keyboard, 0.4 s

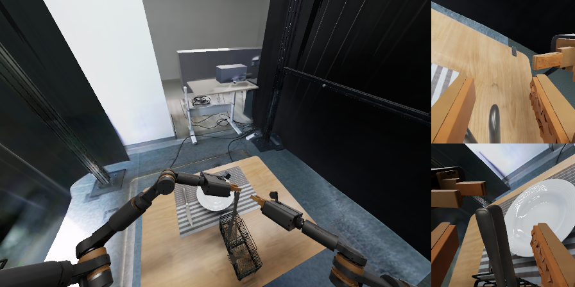R 157 515 284, -68 26 69, 63 69 36, 36. L 85 511 327, 92 38 7, 29 -55 -78, 26. Base. Camera 741, 0 64 77, 100 0 0

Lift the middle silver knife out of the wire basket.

L> d9 f11 s11 i2 x2
